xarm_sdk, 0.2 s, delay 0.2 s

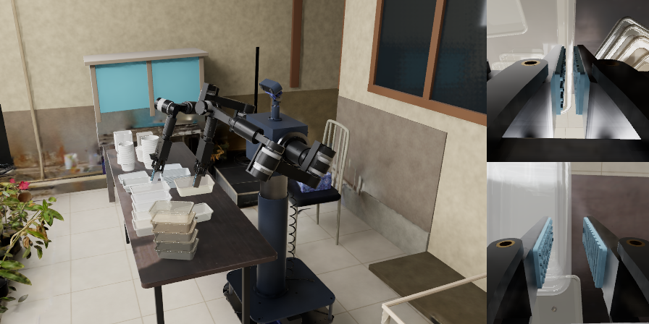R 628 -112 234, 34 1 -94, 1 -100 -1, 25. L 473 73 260, 28 -1 -96, 4 100 0, 6. Base. Camera 950 1790 1009, -36 -87 -34, -92 38 0
right.set_servo_cartesian([627.5, -112.2, 234.4, -179.7, -20.0, 0.7])
right.set_gripper_position(257)
left.set_servo_cartesian([473.2, 73.1, 259.9, 179.9, 16.2, 177.5])
left.set_gripper_position(63)
base.move(0.0, 0.0, 0.0)

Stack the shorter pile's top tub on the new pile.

right.set_servo_cartesian([627.5, -112.2, 234.6, -179.7, -20.0, 0.7])
right.set_gripper_position(251)
left.set_servo_cartesian([454.4, 26.3, 207.4, 179.5, 16.3, 183.5])
left.set_gripper_position(0)
